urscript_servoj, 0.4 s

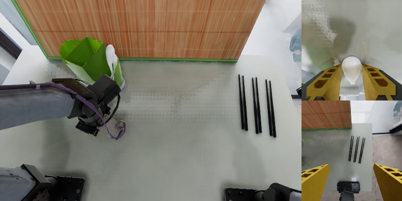R joints -13 78 97 -83 -7 -11, 277 -351 312, 45 2 -89, 0 -100 -3, 93. L joints -33 94 45 -43 -12 78, 214 212 13, 7 19 -98, -93 36 0, 38. Camera 61 -4 543, 43 5 -90, 6 -100 -3
servoj([-0.2242, 1.3542, 1.6903, -1.4542, -0.1197, -0.1837]) # right
rq_move(0) # right
servoj([-0.5703, 1.6360, 0.7776, -0.7525, -0.2010, 1.3590]) # left
rq_move(150) # left

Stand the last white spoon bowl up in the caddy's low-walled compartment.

servoj([-0.5597, 1.5136, 0.8967, -0.9857, -0.1839, 1.3439]) # left
rq_move(212) # left
